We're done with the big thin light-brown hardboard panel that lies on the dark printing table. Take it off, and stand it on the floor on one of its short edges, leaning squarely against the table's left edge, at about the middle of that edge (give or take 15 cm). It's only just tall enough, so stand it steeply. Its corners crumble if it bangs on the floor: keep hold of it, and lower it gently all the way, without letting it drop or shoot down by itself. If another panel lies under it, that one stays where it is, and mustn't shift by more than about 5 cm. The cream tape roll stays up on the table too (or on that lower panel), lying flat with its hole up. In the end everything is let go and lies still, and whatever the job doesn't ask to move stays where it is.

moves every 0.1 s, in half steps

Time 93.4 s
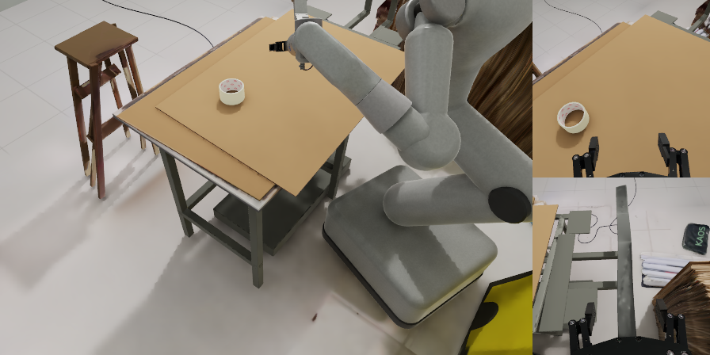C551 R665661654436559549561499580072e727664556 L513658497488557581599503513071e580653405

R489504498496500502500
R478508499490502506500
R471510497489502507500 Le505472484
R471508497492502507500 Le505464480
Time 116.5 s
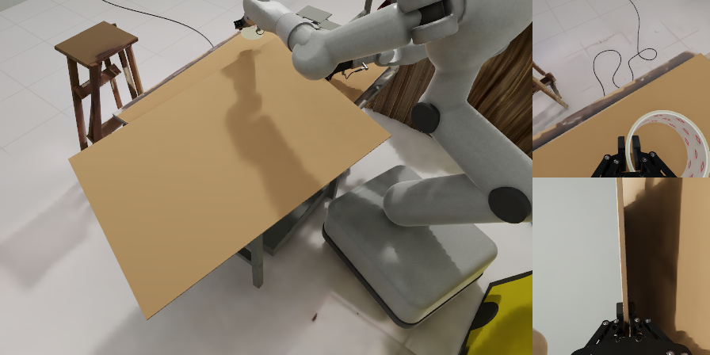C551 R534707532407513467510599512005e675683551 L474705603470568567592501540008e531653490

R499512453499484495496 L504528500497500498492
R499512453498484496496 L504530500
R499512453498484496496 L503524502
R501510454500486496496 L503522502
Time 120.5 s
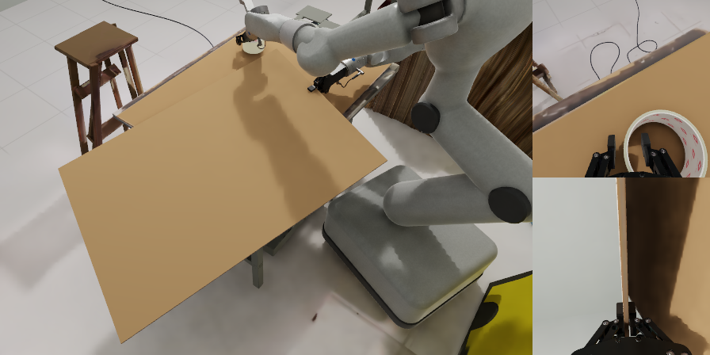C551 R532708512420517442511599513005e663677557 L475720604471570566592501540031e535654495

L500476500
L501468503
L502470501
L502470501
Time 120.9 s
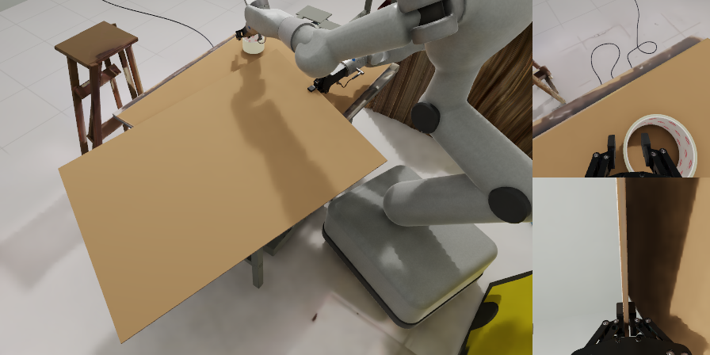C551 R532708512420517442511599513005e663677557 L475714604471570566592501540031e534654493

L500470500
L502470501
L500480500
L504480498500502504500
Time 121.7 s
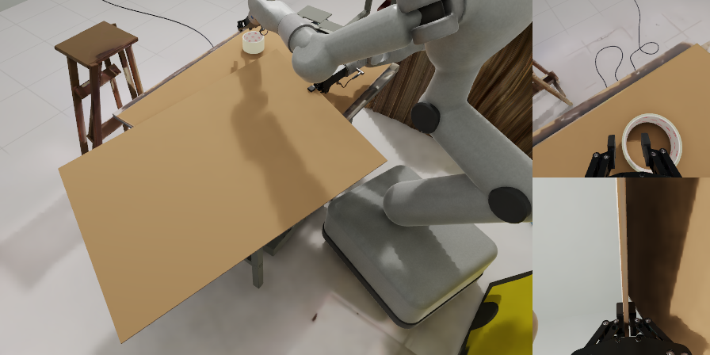C551 R532708512420517442511598513005e663677557 L478704602469570565593506537031e531654487

L510474494500504504500
L507480495
L510484490499502506500
L516484488497504510500
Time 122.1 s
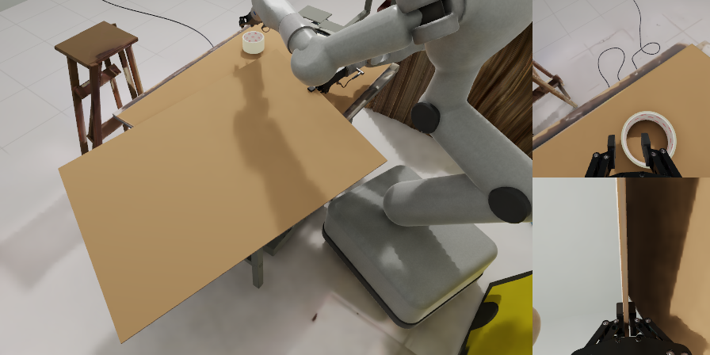C551 R532708512420517442511598513005e663677557 L479700600467569565593511536031e530654484

L519482488497504510500
L518482485497504510500
L518482485497506510500
L518482485497506510500
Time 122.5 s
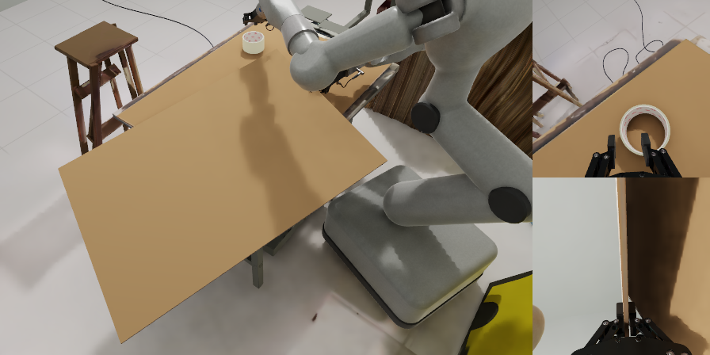C551 R532708512420517442511598513005e663677557 L483696597464568564593518532031e529654479

L516486488496504507500
L513490485495502509500
L510492478497502510500
L512494475497504510500
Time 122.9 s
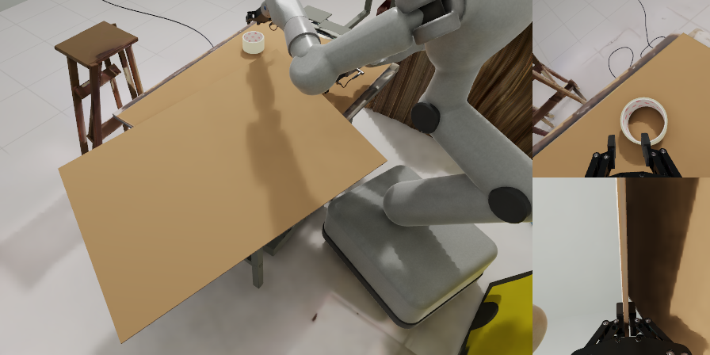C551 R532708512420517442511598513005e663677557 L485694593461567563592525530031e529655475

L511494474497502510500
L512492475497502510500
L515494474497504510500
L511494477497504510500
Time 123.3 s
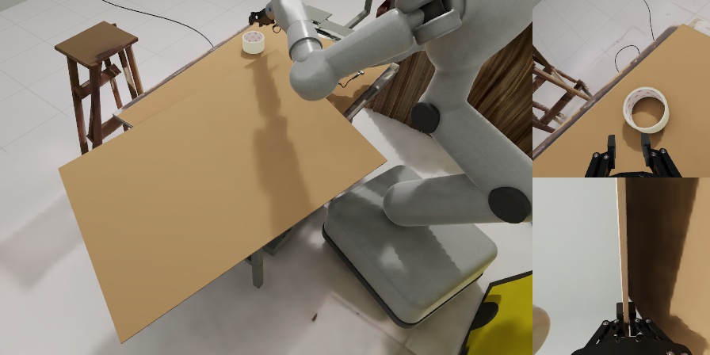C551 R532708512420517442511598513005e663677557 L488692588457566562590533527031e528655470

L508498474495502509500
L506500473495500509500
L506500473498500508500
L507502472498502508500
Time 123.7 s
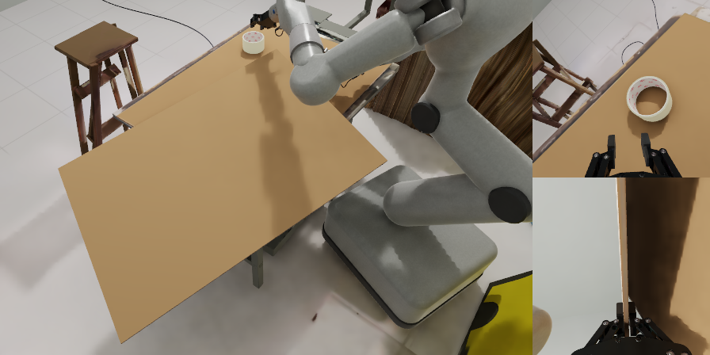C551 R532708512420517442511598513005e663677557 L489692583454564561588539526031e528655465

L507502472495502509500e493486473
L507500472495500509500e492486474
L507498472497500510500
L507502472498502508500
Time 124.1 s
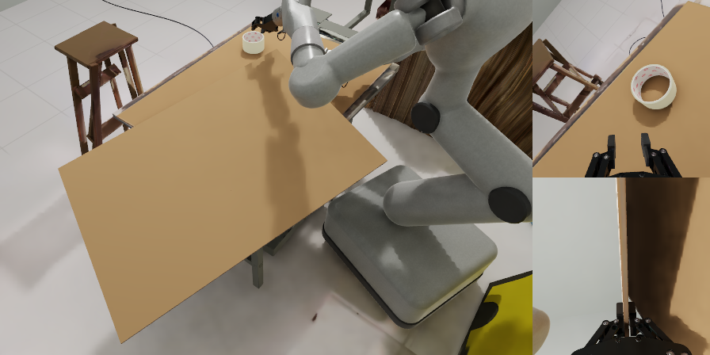C551 R532708512420517442511598513005e663677557 L490691577449563559585546525031e527653459

L506504482
L504502481497500505500
L507500476498500508500
L507502472497502510500
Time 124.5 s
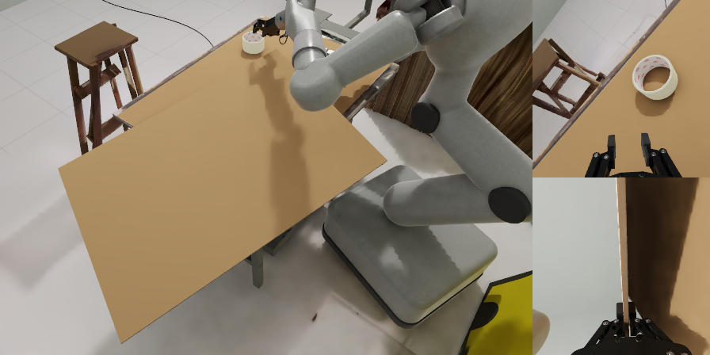C551 R532708512420517442511598513005e663677557 L491691572446561558583550523031e527652455

L507502472495502509500e493480475
L507502472496500507500e492478477
L506500473498500508500
L507502472497502510500
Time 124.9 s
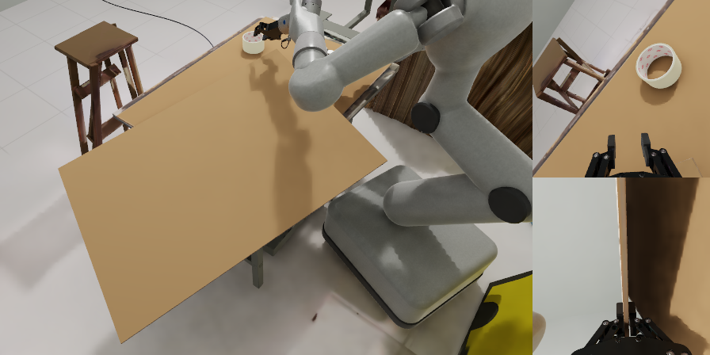C551 R532708512420517442511598513005e663677557 L492691566443559557580556522031e527649450

L508504470495502509500
L507504481
L506502482497500505500
L505500475496500507505
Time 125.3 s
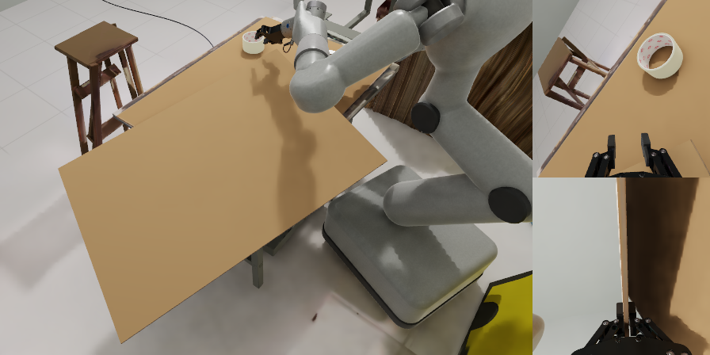C551 R532708512420517442511598513005e663677557 L493691562440557556577561520031e527647446

L507502472496502507505
L507502472498502508500
L507502472497500510500
L508504470495500509500e497476482
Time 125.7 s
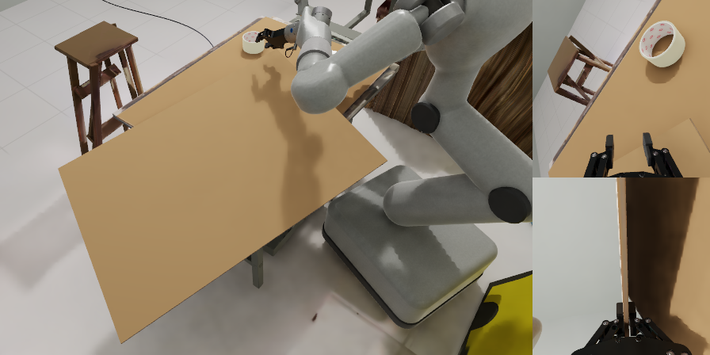C551 R532708512420517442511598513005e663677557 L494691556436555554573566519035e527644442

L507502472496502507500e494472483
L504500472496502507500
L504502481
L507504481497500505500
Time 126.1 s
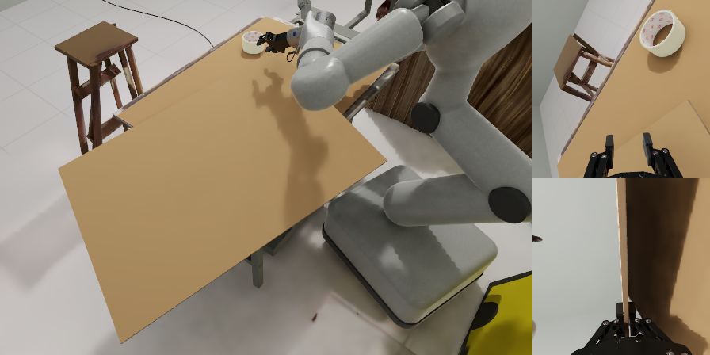C551 R532708512420517442511598513005e663677557 L494691551434553554570570517035e527640439

L507502476498500508500
L510504471495502509500
L508504470495502509500
L508504470496502507500
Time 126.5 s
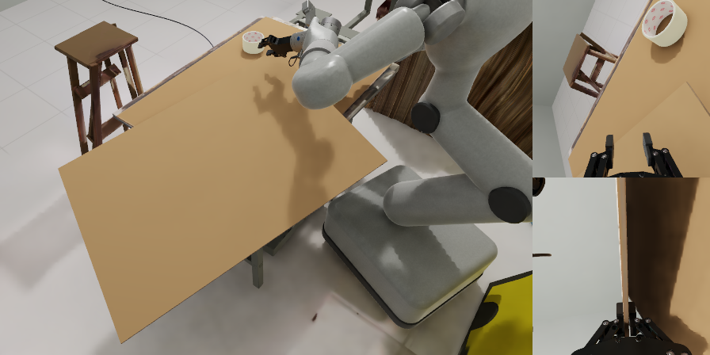C551 R532708512420517442511598513005e663677557 L496691545431550553565575515035e527637436

L508504470496500507500
L505504471495500509500
L508506470496502507500
L507504481
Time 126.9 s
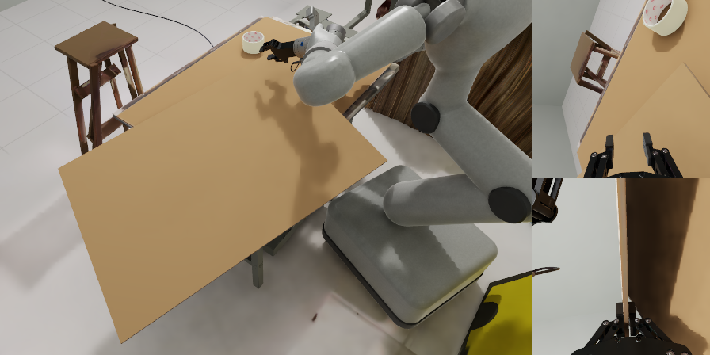C551 R532708512420517442511598513005e663677557 L497691540429547552561579513035e527634433

L507504481497500505500
L507502476498500508500
L508504470495502509500
L506504469495500509500
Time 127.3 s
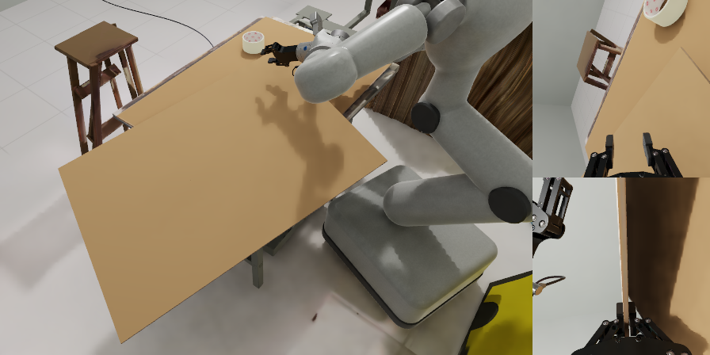C551 R532708512420517442511598513005e663677557 L497691535426543551555583511035e527631431

L508504470496500507500
L510506471496502507500
L508504470496502507500
L508506470494500506500
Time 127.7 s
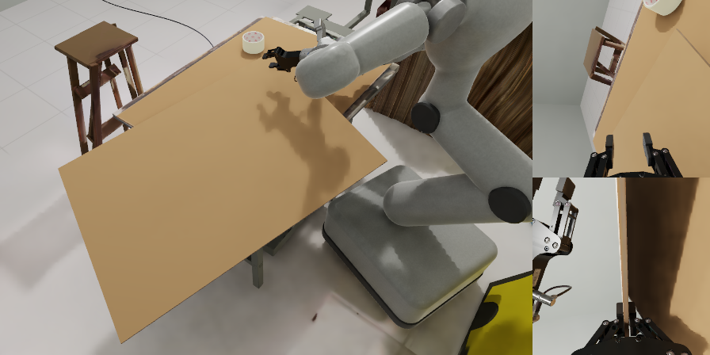C551 R532708512420517442511598513005e663677557 L499691529424540551551586508035e528627429

L505504480497500505500
L510504483497500505500
L513502478497500505500
L517504475497502505500
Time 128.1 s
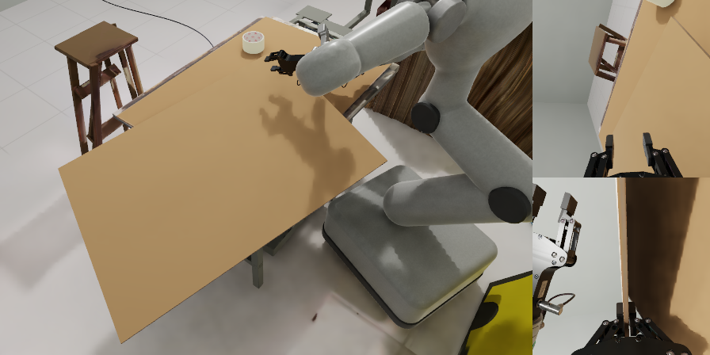C551 R532708512420517442511598513005e663677557 L500691525422537550546588507035e528626428

L516504472498502508500
L518506473498500508500
L518506473496500507500
L518504473497500505500
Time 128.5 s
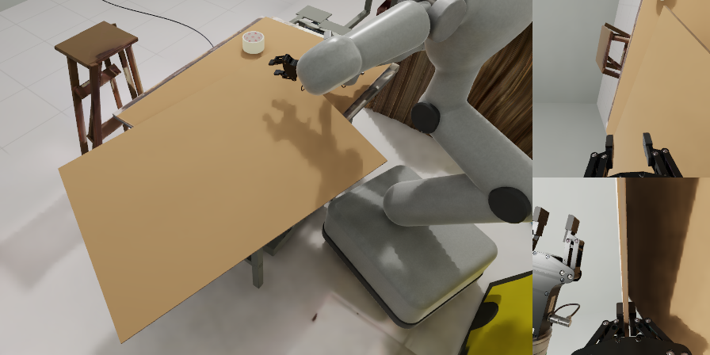C551 R532708512420517442511598513005e663677557 L503690519420533550541591506035e528625428

L511504481
L517506487501502503500
L523502488501502505500
L530506485500500504500
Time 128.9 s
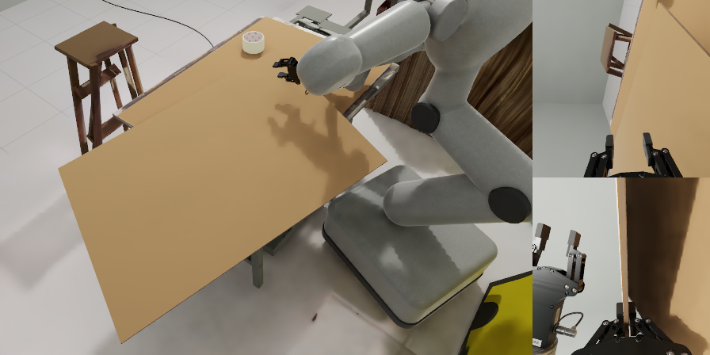C551 R532708512420517442511598513005e663677557 L507690516419529550537593506035e529626427

L530504488
L530506488499500502500
L529504487501500503500e528532472
L528510479501500503500
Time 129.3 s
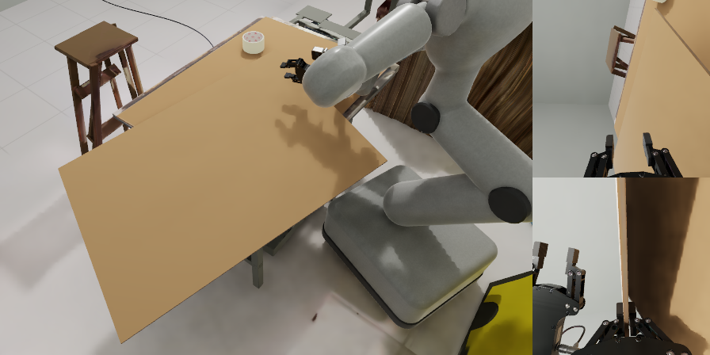C551 R532708512420517442511598513005e663677557 L512690514418525551533594507035e532631424

L527512481
L528510484499498502500
L529504487501500503500e535532472
L528506484502500501500
